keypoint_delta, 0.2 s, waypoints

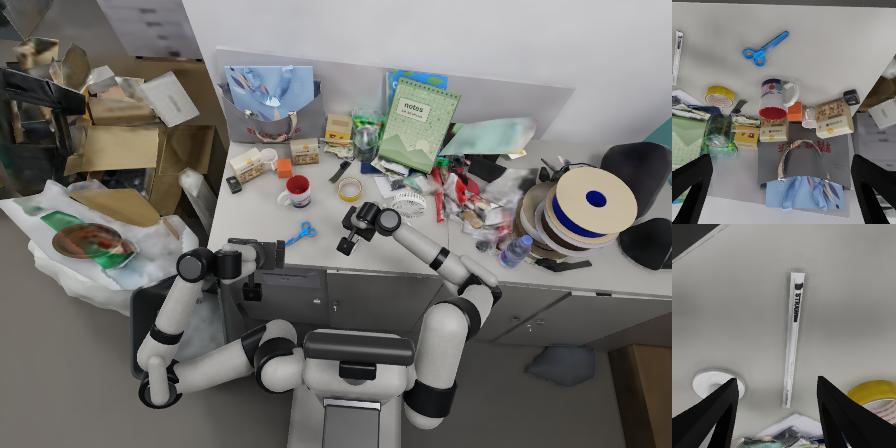R 75 1159 572, 9 99 14, -85 0 53, 49. L -193 953 422, 5 83 56, -100 2 7, 89. Camera 1270, -1 89 46, 100 1 0

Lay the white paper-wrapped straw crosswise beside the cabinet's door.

R495523521499500505510499506 L500500500504500500496500500
